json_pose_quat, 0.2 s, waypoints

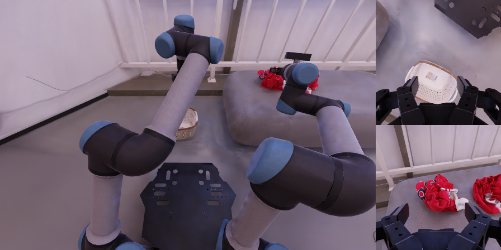R 742 -431 564, 86 -23 -45, -26 -96 0, 85. L 656 64 530, 0 0 -100, -57 82 0, 59. Camera -42 44 1002, 69 1 -73, 1 -100 -1
{"right": {"position": [0.742, -0.431, 0.564], "rotation": [0.068, 0.845, -0.114, 0.518], "gripper": 0.085}, "left": {"position": [0.656, 0.064, 0.530], "rotation": [0.001, 0.301, -0.954, 0.001], "gripper": 0.059}}

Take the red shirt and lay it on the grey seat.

{"done": true}
